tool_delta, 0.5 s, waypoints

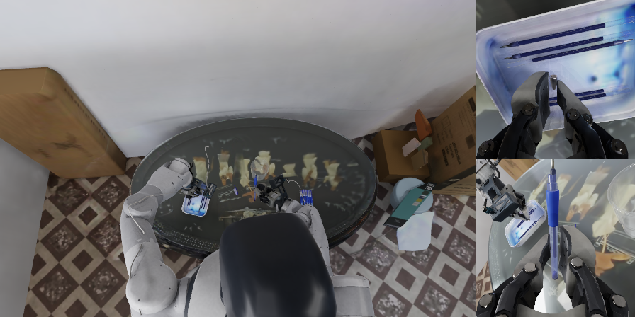R 102 1226 410, -76 27 59, 64 51 58, 8. L -176 1360 422, 23 97 -11, -38 -1 -92, 6. Camera 1379, 2 91 41, 100 -2 0

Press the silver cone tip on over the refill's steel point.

R500500500500500500492 L506497461506505515494
